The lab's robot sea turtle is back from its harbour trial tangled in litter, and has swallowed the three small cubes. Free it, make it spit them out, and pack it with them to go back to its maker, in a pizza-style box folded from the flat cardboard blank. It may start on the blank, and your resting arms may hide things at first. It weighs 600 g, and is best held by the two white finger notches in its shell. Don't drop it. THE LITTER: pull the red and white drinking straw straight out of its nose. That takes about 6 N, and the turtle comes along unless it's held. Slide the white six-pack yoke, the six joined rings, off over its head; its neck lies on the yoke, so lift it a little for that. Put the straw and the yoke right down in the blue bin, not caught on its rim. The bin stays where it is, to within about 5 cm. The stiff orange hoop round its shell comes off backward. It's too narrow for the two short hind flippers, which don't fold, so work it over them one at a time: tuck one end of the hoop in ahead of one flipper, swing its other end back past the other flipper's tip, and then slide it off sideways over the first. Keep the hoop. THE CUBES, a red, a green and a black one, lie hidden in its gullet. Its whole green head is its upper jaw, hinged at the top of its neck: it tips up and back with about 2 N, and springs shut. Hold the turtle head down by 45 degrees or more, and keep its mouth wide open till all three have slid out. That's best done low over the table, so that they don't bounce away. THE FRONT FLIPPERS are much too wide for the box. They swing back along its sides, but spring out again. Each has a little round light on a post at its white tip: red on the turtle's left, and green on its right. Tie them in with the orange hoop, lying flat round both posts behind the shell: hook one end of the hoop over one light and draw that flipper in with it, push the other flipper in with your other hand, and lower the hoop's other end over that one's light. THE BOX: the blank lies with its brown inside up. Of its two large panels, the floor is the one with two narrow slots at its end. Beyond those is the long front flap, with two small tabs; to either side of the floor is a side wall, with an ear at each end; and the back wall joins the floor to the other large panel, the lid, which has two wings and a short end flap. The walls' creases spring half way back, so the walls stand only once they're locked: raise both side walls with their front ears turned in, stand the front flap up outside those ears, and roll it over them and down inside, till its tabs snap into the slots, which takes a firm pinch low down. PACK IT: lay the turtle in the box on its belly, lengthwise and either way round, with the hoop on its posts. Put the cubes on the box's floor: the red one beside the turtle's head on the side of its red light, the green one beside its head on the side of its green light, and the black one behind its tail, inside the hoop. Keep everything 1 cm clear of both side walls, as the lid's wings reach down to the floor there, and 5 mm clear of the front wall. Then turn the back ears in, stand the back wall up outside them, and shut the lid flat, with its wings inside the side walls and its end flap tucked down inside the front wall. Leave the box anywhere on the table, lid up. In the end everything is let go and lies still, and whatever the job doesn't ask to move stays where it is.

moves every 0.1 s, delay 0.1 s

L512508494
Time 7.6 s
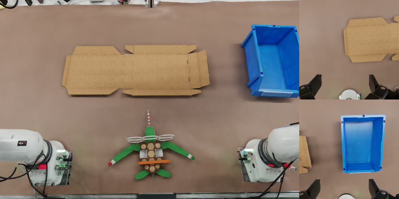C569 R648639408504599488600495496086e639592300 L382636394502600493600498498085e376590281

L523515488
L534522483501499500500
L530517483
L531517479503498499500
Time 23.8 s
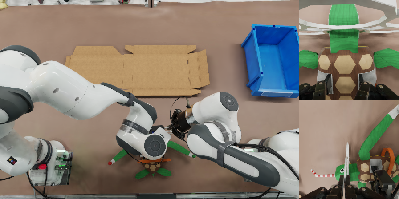C569 R524720302458591497508501400004e627602236 L504747277500600502599500510046e416607303

R497497536 L500487499
R497497536 L500487499
R496498538 L500487499
R496499539 L501487499
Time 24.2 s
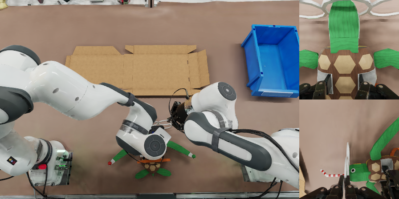C569 R524720312459591497508501400004e621600242 L504746276500600501599500510046e416606303

R496499540 L501487501
R495499542 L501490502
R495499542 L499493502
R494499543 L499495501
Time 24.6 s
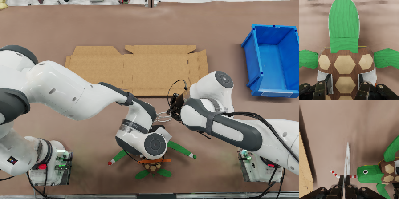C569 R523720320459591497508500400004e617598249 L505745276500600501600500510046e415606302

R495499532 L499495500
R496499530 L499495501
R496498528 L500495501
R497498528 L500495501
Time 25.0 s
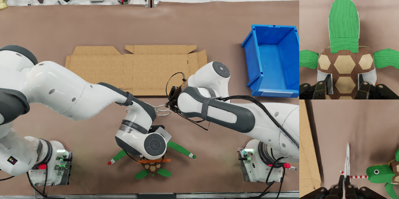C569 R522720329459591496508500400004e613596257 L504745276500600501600500509046e415605302

R498498523 L500495501
R499498521 L500495501
R499498520 L500495501
R499498520 L500495501
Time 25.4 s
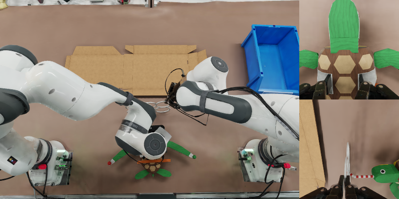C569 R521721333459591496508499400004e612595262 L504744276500600500600500509046e414605302

R499498520 L500496501
R500497520 L499498501
R500497520
R500497519
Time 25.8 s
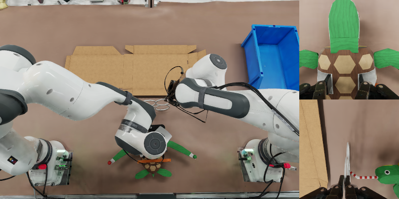C569 R521721336459591496508500400004e611595266 L504743276500600500600500509046e414605302

R500498516
R501497513
R501497510
R502497510
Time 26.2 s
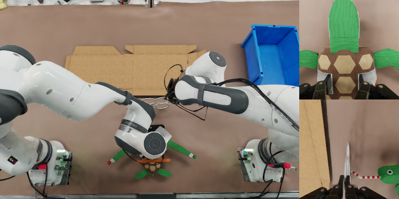C569 R520721338459591496508499400004e611595267 L504743276500600500600500509046e414605302

R502497510
R502497510
R502497510
R502497510
R501498508
R501499505
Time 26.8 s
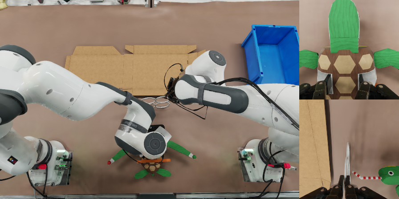C569 R521720339460591497509501400004e611595268 L504743276500600500600500509046e414605302

hold
hold
hold
hold
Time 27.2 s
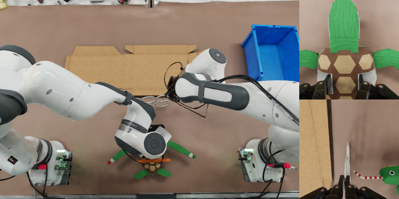C569 R521720340459591496510500400004e611595269 L504743276500600501600500509046e414605302

hold
hold
hold
hold
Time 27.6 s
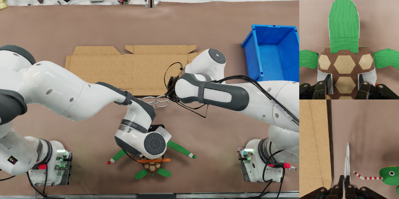C569 R521720340460592496509500400004e611595269 L504743276500600501600500509046e414605302

hold
hold
R500485501
R500470501
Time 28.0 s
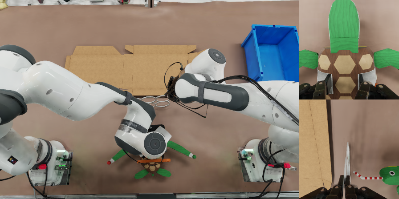C569 R521720340460592497509500400004e612594269 L504743276500600501600500509046e414605302

R500456500
R501460498
R503457498
R505455497503501498497
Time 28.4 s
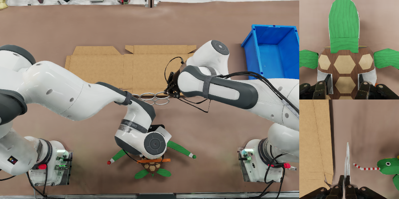C569 R520711341458591494509498400004e614594266 L504743276500600501600500509046e414605302

R507450497502501498497
R507457498502501498497
R510456501502502499497
R514456503502504499497
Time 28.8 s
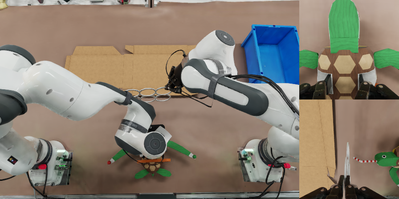C569 R520699342459591495507498400004e615596257 L504743276500600501600500509046e414605302

R517452505501505499497
R514460502501504500497
R519463506500506500497
R525467510499508500497
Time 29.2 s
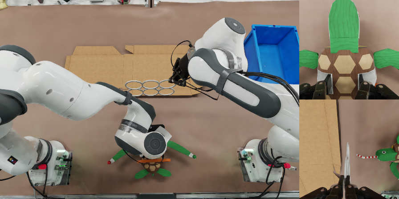C569 R524689346459591498502498400004e615597252 L504743276500600501600500509046e414605302

R531467514499510500497
R524472510499507500497
R527477512499508501497 L497500505500504500490
R530482515499510500497 L493500511500507500490
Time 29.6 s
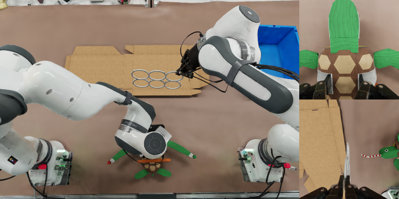C569 R531682352459591500492496400004e616598250 L504743277500600501600500508046e414605302

R535484520498513500497 L489499516500510500490
R530487514499510500497 L489500515500508500490
R532490514498510501497 L486500516500508500490
R535493514498511501497 L485500515500509499490
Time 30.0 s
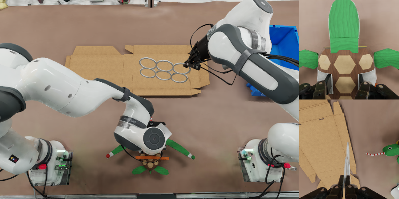C569 R539679360459591503480494402004e616598250 L503743281499600500600501500046e412604303

R539494517498513500497 L484499516500511499490
R532494512499510500497 L487499512500509498490
R533493511499510500497 L487499513501509498490
R535493511499511501497 L488499513501509498490
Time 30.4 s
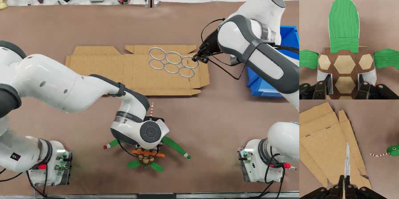C569 R549679368459591506468492405004e615597252 L499743285498600500599502490046e409603304

R540493514498512501497 L487499515501511498490
R533493509499509501497 L490499512500509498490
R534493509499509501497 L489499513500509498490
R535493508499510501497 L489500514500509498490
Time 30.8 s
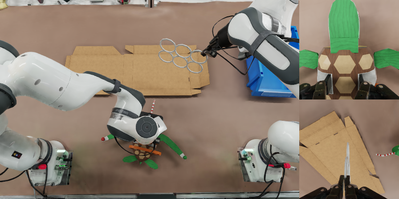C569 R559679374460591509457490410004e614597253 L496742290498600500598502480046e406602304

R540493510498511501497 L488499515500511497490
R533493506499509501497 L490499512500508497490
R534493505499509501497 L489499512500509497490
R536493504499509502497 L489499513501510498490
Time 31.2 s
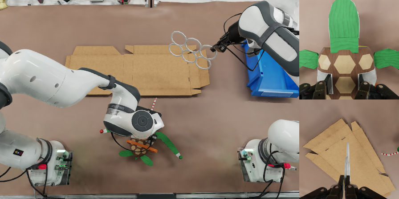C569 R570679380461591512448489416004e614597255 L493742294498600500596502471046e403601304

R541494506499510502497 L488499515501511498490
R533493503499508502497 L491499512501508498490
R534493502499508502497 L491498512500509497490
R535494502499508502497 L491498513500510497490
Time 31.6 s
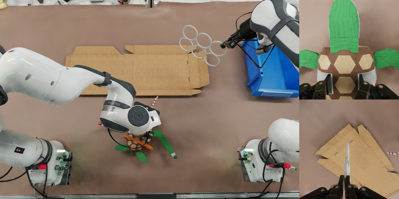C569 R581679385461591515439487422004e614596256 L489742299498600500592502461046e401599303

R540494504498509502497 L490498515500511497490
R531494501499507502497 L492498513501508497490
R532494502499507503497 L492499513501508497490
R533494503498508503497 L492498513501510497490
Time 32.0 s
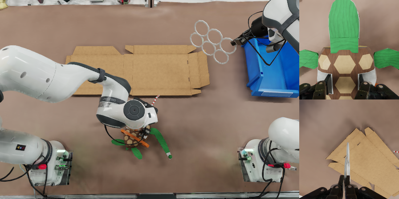C569 R593679388462591518432486428004e613596258 L486742303498600499588502452046e398598303

R538495506498509503497 L491498514500511497490
R529495504498507503497 L493498512500509497490
R530496504498507504497 L493498513501509497490
R532496504498508504497 L493498514501509497490
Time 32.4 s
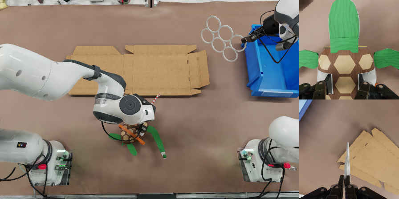C569 R606679392464591521424485437004e613595260 L482742308498600499582501443046e395597303

R537496506498509504497 L493498515501511497490
R529495504499507504497 L495498512501508497490
R530495504499508504497 L494498513501509497490
R532495503499509504497 L494498514501510497490
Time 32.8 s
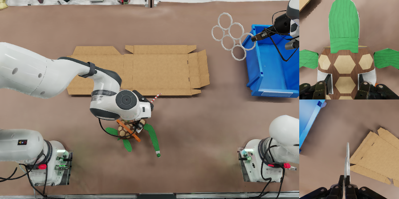C569 R616679394465591523419483444004e614595263 L479742312498600499577501436046e393597302

R538494503499511504497 L493498516501511497490
R530494502500508504497 L496498513501508497490
R531495500500509504497 L500498508501505497490
R533496497500510504497 L503498502501502496490
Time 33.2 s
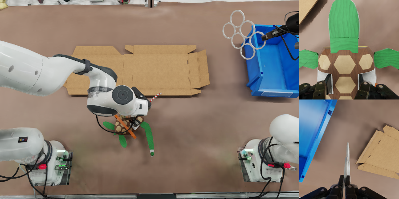C569 R628678395465590526413480454004e615594265 L476742317497600499570502429046e391596302

R539496496500512504497 L506498499501501496490
R531496495500510503497 L506498499501501496490
R532496493500511504497 L506498500501501497490
R533497491500512504497 L506498500501500497490
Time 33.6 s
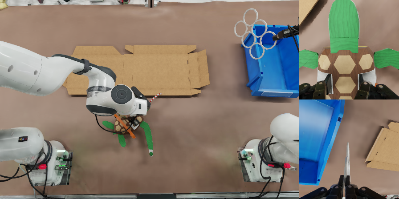C569 R640678395467590530409478465004e616593267 L476742317497600499569501428046e391596302

R538497488500513504497 L506498500501500497490
R529497490501510503497 L506498500501500497490
R530496488501511503497 L506498500501500497490
R532496487501512503497 L506498500501500497490
